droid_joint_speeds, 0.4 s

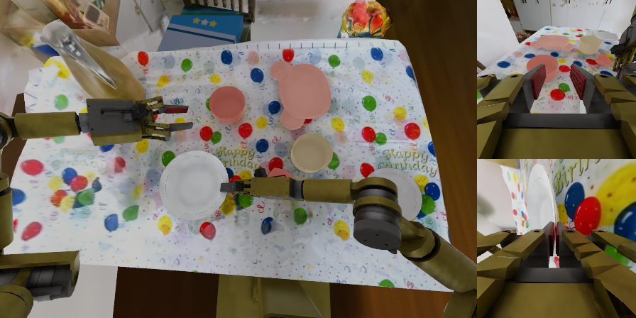R joints -80 105 -149 91 28 -58 -121, 354 180 37, 4 85 -53, -2 -53 -85, 3. L joints -104 -63 94 -106 -80 78 51, 516 288 133, 31 -82 -48, -94 -35 0, 39. Camera 292 105 621, 24 8 -97, 6 -100 -7

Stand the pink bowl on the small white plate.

[0.03, -0.04, -0.04, 0.00, 0.03, 0.06, 0.01, 0.80, -0.04, -0.31, 0.21, 0.15, 0.34, -0.14, 0.06, 0.50]
